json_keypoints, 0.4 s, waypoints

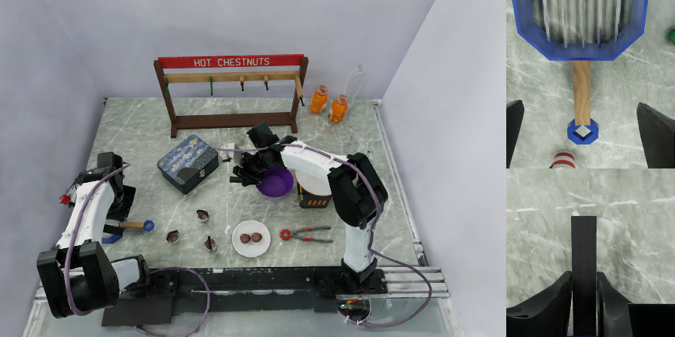R 316 9 71, 5 62 -78, 100 -7 0, 16. L 178 371 92, 3 38 -93, 100 -8 0, 89. Camera -175 17 953, 52 -4 -85, -2 -100 3
{"right": {"points": [310.3, -65.6, 165.1, 298.0, 9.8, 70.9, 333.8, 7.3, 71.0]}, "left": {"points": [173.6, 325.5, 203.2, 231.8, 366.4, 92.3, 123.3, 375.2, 92.0]}}

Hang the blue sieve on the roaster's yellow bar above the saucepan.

{"right": {"points": [296.0, -76.5, 142.9, 285.9, 0.4, 50.7, 305.9, 0.4, 50.7]}, "left": {"points": [173.5, 325.4, 203.1, 231.7, 366.3, 92.2, 123.3, 375.0, 91.9]}}
